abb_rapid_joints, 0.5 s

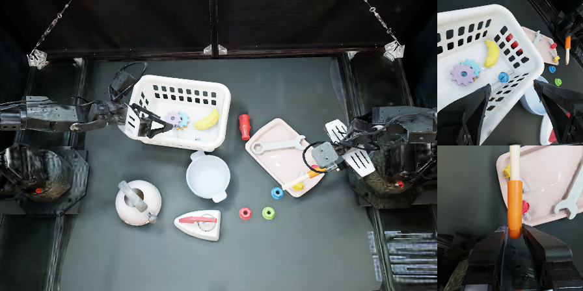R joints -13 -41 62 10 58 -42, 6 -301 91, -9 20 -97, 90 43 0, 19. L joints 19 -26 59 -4 -1 -33, 110 137 153, 25 -80 -55, -65 -56 52, 61. Camera -293 -6 942, 39 0 -92, -2 -100 -1
T_ROB_R: MoveAbsJ [-13.0,-41.0,62.1,9.9,57.6,-41.6], vmax, fine, tool0;
T_ROB_R: g_MoveTo 18.7;
T_ROB_L: MoveAbsJ [19.2,-25.7,59.4,-4.2,-0.7,-33.1], vmax, fine, tool0;
T_ROB_L: g_MoveTo 60.8;

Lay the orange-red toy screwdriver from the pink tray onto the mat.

T_ROB_R: MoveAbsJ [36.8,-28.9,57.2,-5.5,41.1,14.3], vmax, fine, tool0;
T_ROB_R: g_MoveTo 0.0;
